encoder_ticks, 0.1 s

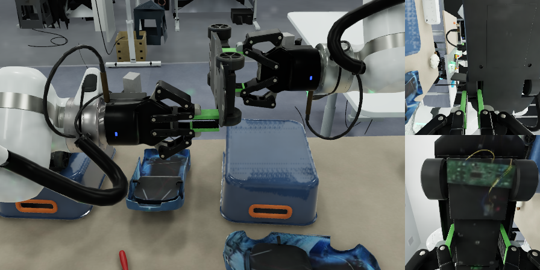R joints -13 17 28 -111 93 105 -35, 575 -30 303, 2 100 0, 0 0 -100, 62. L joints -30 5 12 -130 -104 101 48, 477 -2 258, 0 -100 0, 1 0 100, 17. Camera -85 34 571, 86 -3 -52, -4 -100 0
1904,2240,2363,789,3108,3244,1649,62,1709,2109,2186,572,867,3199,2595,17

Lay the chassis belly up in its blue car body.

1904,2240,2363,789,3108,3244,1649,76,1709,2109,2186,572,867,3199,2595,0
